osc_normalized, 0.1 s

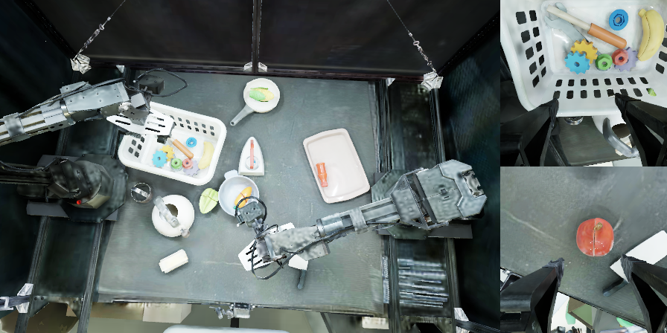R -154 -61 88, -1 2 -100, 55 -83 -3, 59. L 114 262 172, 0 1 -100, -19 -98 -1, 60. Camera -164 -11 962, 26 1 -97, 5 -100 0

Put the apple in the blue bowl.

[0.000, 0.000, -0.014, 0.000, 0.000, 0.000, -1.00, 0.000, 0.000, 0.000, 0.000, 0.000, 0.000, -1.00]
